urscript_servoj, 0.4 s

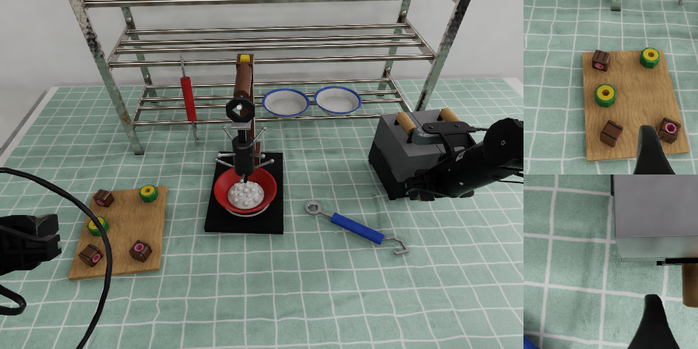R joints 1 100 -57 9 27 -12, 387 -282 64, 42 6 -91, 10 -99 -2, 41. L joints -1 36 -32 -1 35 -1, 228 290 215, 79 -1 -61, -1 -100 0, 34. Camera 0 29 528, 69 -2 -72, -3 -100 -1
servoj([0.0182, 1.7445, -0.9886, 0.1577, 0.4767, -0.2139]) # right
rq_move(149) # right
servoj([-0.0108, 0.6365, -0.5591, -0.0261, 0.6151, -0.0213]) # left
rq_move(167) # left

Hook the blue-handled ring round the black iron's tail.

servoj([0.0057, 1.7315, -1.0176, 0.2206, 0.6027, 0.0321]) # right
rq_move(142) # right
rq_move(165) # left
